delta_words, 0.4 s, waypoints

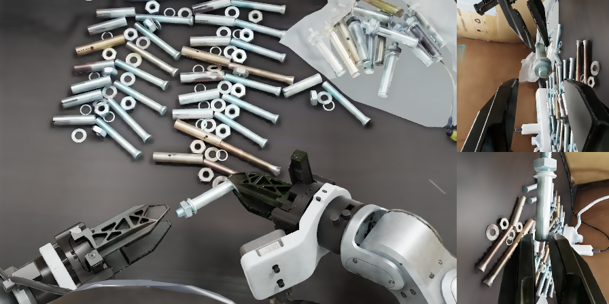R 12 668 184, -75 48 45, -22 -83 51, 10. L -65 660 147, 84 15 53, -6 98 -17, 35. Camera 759, 0 95 31, 100 0 0

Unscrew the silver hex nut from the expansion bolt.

R right 0 tipaway 0 close 10 L right 7 down 2 tipaway 35 cw 7 tipleft 21 close 1
